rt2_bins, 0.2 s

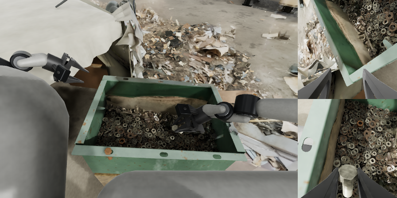R 387 -47 280, -1 71 -71, 98 14 13, 26. L 544 328 415, 26 -67 -69, -53 50 -69, 44. Base. Camera 63 58 779, 69 1 -72, 0 -100 -1

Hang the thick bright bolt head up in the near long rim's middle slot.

0 119 138 137 145 126 113 255 128 128 128 128 128 128 133 128 128 128
